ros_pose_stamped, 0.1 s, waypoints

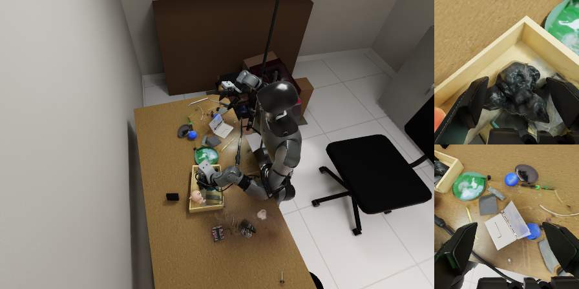R 161 -312 169, 66 29 -69, 29 -95 -12, 82. L 325 37 35, 39 -54 -74, -81 -59 1, 72. Camera 378 626 1079, -11 -59 -80, -98 17 1
right_pose: {position: {x: 0.1606, y: -0.3120, z: 0.1690}, orientation: {x: -0.913, y: -0.114, z: -0.376, w: 0.112}}
right_gripper: {position: 0.0818}
left_pose: {position: {x: 0.3253, y: 0.0367, z: 0.0354}, orientation: {x: 0.834, y: -0.420, z: 0.318, w: 0.165}}
left_gripper: {position: 0.0716}

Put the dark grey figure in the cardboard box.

right_pose: {position: {x: 0.1679, y: -0.3595, z: 0.1350}, orientation: {x: -0.935, y: -0.009, z: -0.318, w: 0.160}}
right_gripper: {position: 0.0635}
left_pose: {position: {x: 0.3166, y: 0.0766, z: 0.0801}, orientation: {x: 0.824, y: -0.427, z: 0.326, w: 0.180}}
left_gripper: {position: 0.0725}
